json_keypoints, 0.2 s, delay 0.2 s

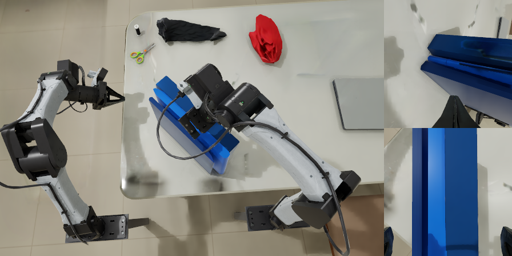R 295 -57 321, 34 29 -89, 66 -75 0, 98. L 438 215 170, 10 -82 -57, 1 -57 82, 0. Camera 26 -32 952, 34 -1 -94, -6 -100 -2
{"right": {"points": [255.0, -92.8, 428.7, 256.5, -13.0, 321.5, 333.9, -101.9, 321.1]}, "left": {"points": [425.9, 313.6, 237.4, 437.8, 209.7, 177.7, 437.7, 221.0, 161.3]}}

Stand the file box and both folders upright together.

{"done": true}
